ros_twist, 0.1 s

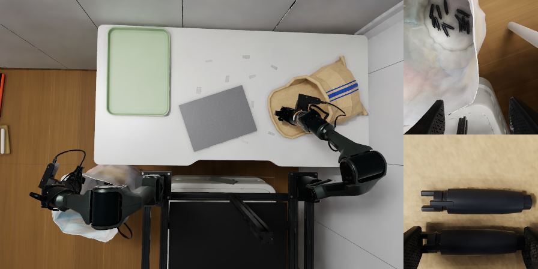R 291 -252 23, 19 -5 -98, -19 -98 1, 71. L -5 596 97, -3 8 -100, 94 -34 -5, 44. Camera 160 190 1116, 4 -6 -100, 2 -100 6

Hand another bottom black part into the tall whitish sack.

right_twist: {linear: {x: 0.003, y: 0.026, z: 0.104}, angular: {x: 0.06, y: 0.02, z: -0.04}}
right_gripper: {position: 0.030}
left_twist: {linear: {x: 0.128, y: -0.062, z: 0.028}, angular: {x: -0.15, y: -0.19, z: -0.22}}
left_gripper: {position: 0.044}
